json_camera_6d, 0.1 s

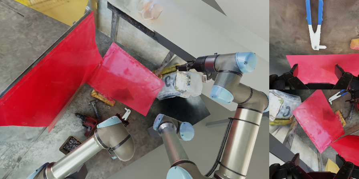R 274 -142 715, -40 -15 90, -87 36 -33, 88. L -100 270 1207, 26 -17 95, -80 -59 11, 87. Camera 1422, 21 -31 -93
{"right": {"position": [0.274, -0.142, 0.715], "rotation": [0.274, 0.922, 0.273, -0.874, 0.358, -0.330], "gripper": 0.088}, "left": {"position": [-0.100, 0.270, 1.207], "rotation": [-0.547, 0.786, 0.288, -0.797, -0.595, 0.109], "gripper": 0.087}}

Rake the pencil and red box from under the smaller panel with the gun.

{"right": {"position": [0.274, -0.142, 0.715], "rotation": [0.274, 0.922, 0.273, -0.874, 0.358, -0.330], "gripper": 0.088}, "left": {"position": [-0.099, 0.273, 1.211], "rotation": [-0.548, 0.780, 0.302, -0.796, -0.597, 0.100], "gripper": 0.088}}
